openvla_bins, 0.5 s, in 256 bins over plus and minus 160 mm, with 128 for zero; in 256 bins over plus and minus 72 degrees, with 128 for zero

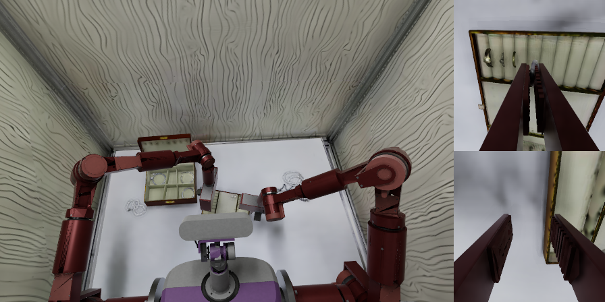R 127 265 1081, -5 44 90, -98 -18 4, 31. L -74 228 1101, -2 64 77, 15 -76 64, 3. Camera 1142, -1 -49 -87

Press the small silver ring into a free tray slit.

128 128 128 128 128 128 84 129 130 131 131 128 128 0
